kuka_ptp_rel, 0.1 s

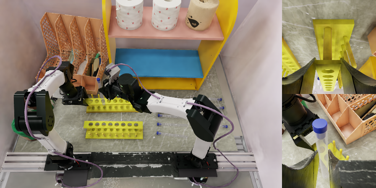R joints 57 102 68 20 -2 12, 289 150 208, 52 83 -23, 80 -56 -21, 13. L joints 0 96 66 -60 8 -90, 289 251 79, -1 -13 -99, 100 2 -1, 37. Camera -187 2 942, 52 -4 -85, -2 -100 4

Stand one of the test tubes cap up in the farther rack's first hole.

R: PTP_REL {A1 0.45, A2 2.86, A3 1.33, A4 2.26, A5 -1.16, A6 -1.92}
R: GRIP(0.0)
L: GRIP(17.7)
